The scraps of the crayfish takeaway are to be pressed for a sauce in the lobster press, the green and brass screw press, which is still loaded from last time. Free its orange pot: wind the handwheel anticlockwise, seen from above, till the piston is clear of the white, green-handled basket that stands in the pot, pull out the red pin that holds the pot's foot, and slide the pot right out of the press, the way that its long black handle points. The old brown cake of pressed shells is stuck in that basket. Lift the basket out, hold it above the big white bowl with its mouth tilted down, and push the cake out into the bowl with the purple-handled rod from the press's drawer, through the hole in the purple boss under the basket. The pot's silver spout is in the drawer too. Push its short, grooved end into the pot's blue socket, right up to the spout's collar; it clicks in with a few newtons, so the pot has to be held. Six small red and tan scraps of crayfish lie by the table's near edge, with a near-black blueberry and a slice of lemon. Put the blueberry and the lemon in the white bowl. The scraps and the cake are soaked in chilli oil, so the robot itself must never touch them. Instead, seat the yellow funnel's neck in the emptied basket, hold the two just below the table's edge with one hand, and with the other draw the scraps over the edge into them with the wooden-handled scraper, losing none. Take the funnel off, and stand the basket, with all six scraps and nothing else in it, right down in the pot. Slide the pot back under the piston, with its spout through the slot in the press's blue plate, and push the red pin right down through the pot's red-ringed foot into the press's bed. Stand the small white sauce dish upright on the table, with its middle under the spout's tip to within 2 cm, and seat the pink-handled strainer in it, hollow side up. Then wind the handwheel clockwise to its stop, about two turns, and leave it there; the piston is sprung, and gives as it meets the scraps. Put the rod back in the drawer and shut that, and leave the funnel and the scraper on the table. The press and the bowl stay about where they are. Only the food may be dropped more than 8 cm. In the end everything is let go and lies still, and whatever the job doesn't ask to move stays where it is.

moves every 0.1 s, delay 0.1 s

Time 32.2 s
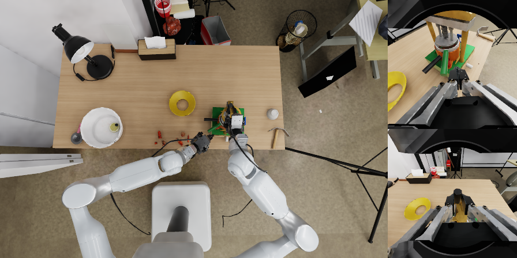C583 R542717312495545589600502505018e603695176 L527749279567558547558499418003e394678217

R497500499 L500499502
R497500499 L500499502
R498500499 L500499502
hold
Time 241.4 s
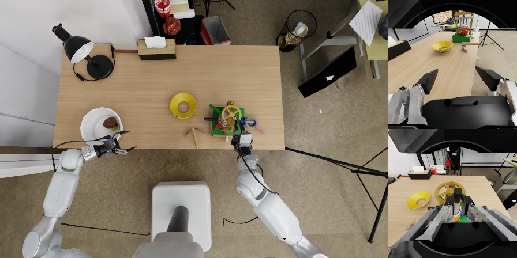C583 R549717293495545589600502505018e610685157 L422751275586537536540498408089e342710160

R474500497
R471500502
R468499507
R472499513
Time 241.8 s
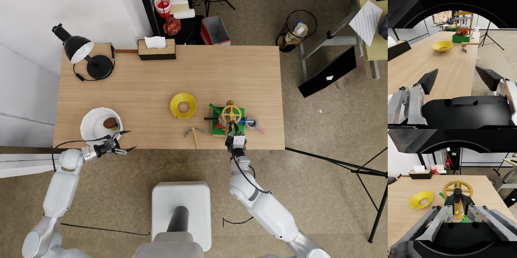C583 R541717293495545589600501505018e609685163 L422751275586537536540498408089e342710160

R480500516
R486500520
R490499521e491506522
R496499523e492507518
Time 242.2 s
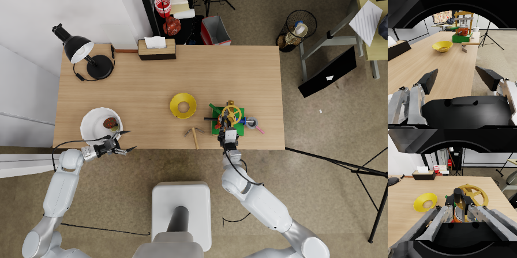C583 R535717300494545589600501506018e605685171 L422751275586537536540498408089e342710160

R500500523
R505500523
R509499522
R514499519
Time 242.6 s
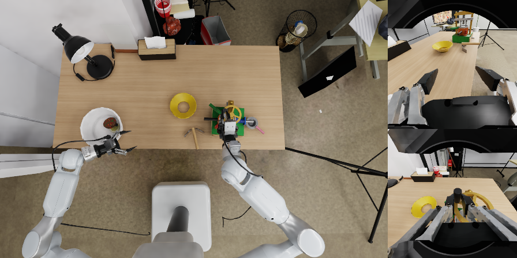C583 R536717308494545589600501506018e603687176 L422751275586537536540498408089e342710160

R516500516
R519500512
R521499508
R521499503
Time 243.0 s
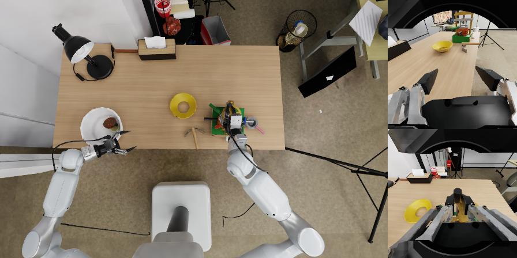C583 R544717313494545589600502506018e604687175 L422751275586537536540498408089e342710160

R519500499
R518500495
R518500492
R517500487
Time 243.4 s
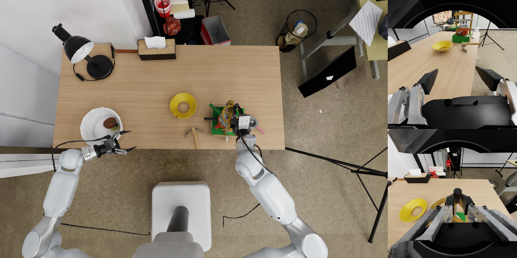C583 R551717311494545589600502506018e606687169 L422751275586537536540498408089e342710160

R515500484
R510500482
R507500480
R502500479
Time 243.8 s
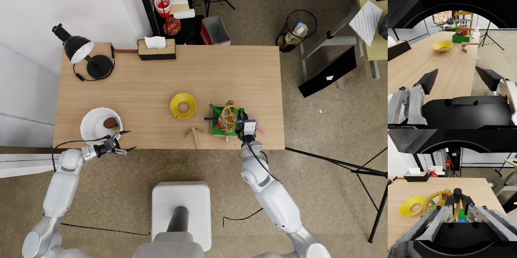C583 R555717304493545589600502506018e609686162 L422751275586537536540498408089e342710160

R499500479
R494500480
R490500481
R486500484
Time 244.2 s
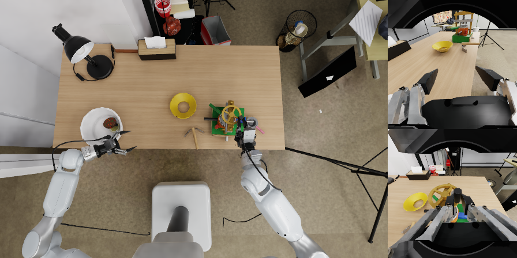C583 R553717296494545589600502506018e610686157 L422751275586537536540498408089e342710160

R484499486
R481499491
R479500494
R473500499
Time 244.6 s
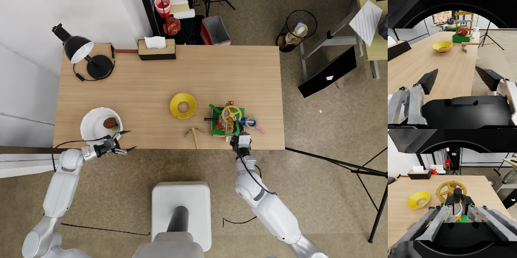C583 R548717292496545589600501504018e610687158 L422751275586537536540498408089e342710160

R469499502e494508522
R467499508500497501490e492509526
R472500513
R481499517
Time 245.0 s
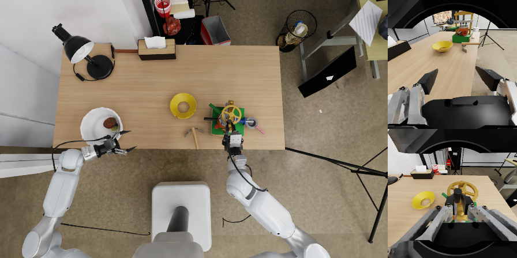C583 R538717294495545589600501505018e608688165 L422751275586537536540498408089e342710160

R486499519
R492499513
R496499513
R498499514
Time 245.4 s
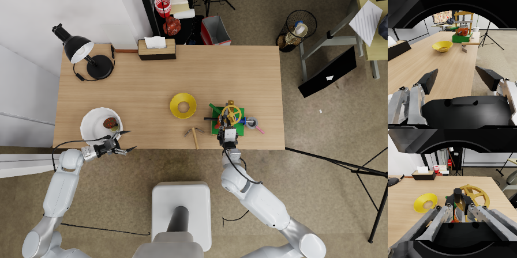C583 R535717300494545589600502506018e605689172 L422751275586537536540498408089e342710160

R499499515
R500499509
R502499508
R502499508
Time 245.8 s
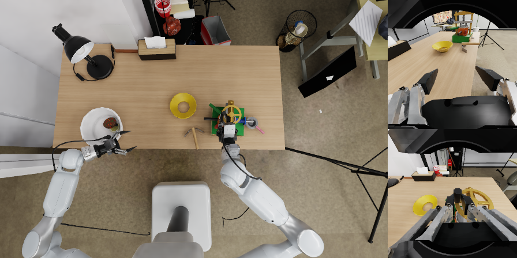C583 R534717303494545589600502506018e604689175 L422751275586537536540498408089e342710160

R503499509
R504499509
R505499509
R504499508
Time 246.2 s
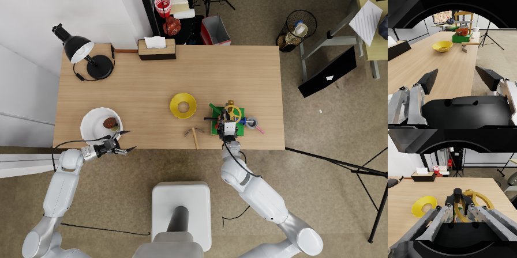C583 R535717306493545589600502506018e603689176 L422751275586537536540498408089e342710160

R503499505
R502499503
R502499502
R502499502
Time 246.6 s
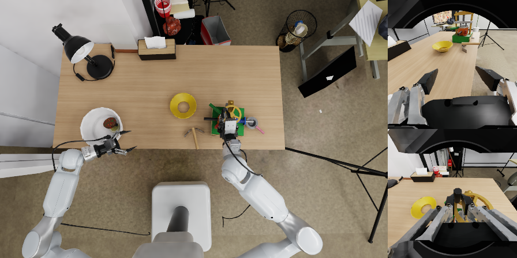C583 R535717307494545589600502506018e603689177 L422751275586537536540498408089e342710160

R502499501
R502499501
R502499501
R502499501
R503499503
R504499505
R505499506
R505499506
R506499506
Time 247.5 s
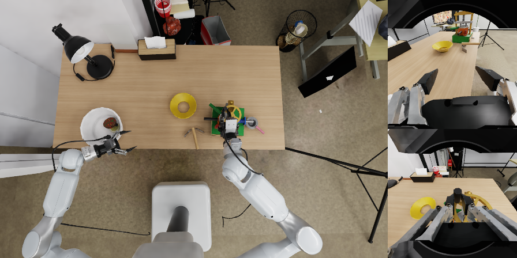C583 R536717309493545589600502506018e603689177 L422751275586537536540498408089e342710160

R506499506
R506499505
R507499505
R507499505
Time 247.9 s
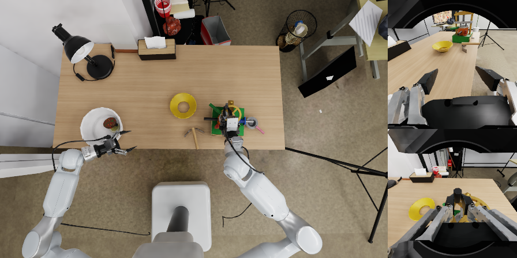C583 R537717310493545589600502506018e603689177 L422751275586537536540498408089e342710160

R507499505
R500500500
R500500500500500500490
R500500500
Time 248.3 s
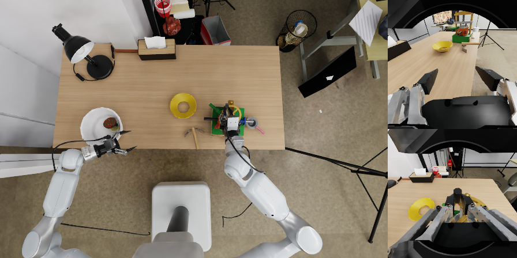C583 R538717310493545589600502506018e603689177 L422751275586537536540498408089e342710160

hold
hold
R500500500500500500528
R500500500500500500528
